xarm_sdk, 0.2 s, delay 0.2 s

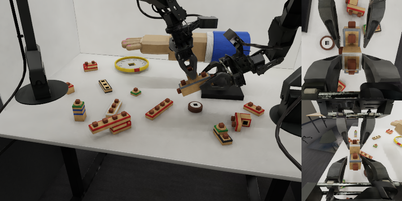R 213 -99 152, -22 89 -41, 97 23 -4, 46. L 204 -55 186, 5 -40 -92, -97 -23 5, 30. Camera -451 -73 476, 84 17 -52, 20 -98 0
right.set_servo_cartesian([212.7, -98.9, 152.5, -175.0, -65.8, 98.6])
right.set_gripper_position(584)
left.set_servo_cartesian([204.3, -54.8, 185.6, 177.1, -23.6, -75.5])
left.set_gripper_position(385)

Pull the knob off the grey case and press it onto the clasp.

right.set_servo_cartesian([212.5, -98.8, 152.2, -175.0, -65.9, 98.6])
right.set_gripper_position(0)
left.set_servo_cartesian([204.3, -54.8, 185.6, 177.1, -23.6, -75.6])
left.set_gripper_position(0)
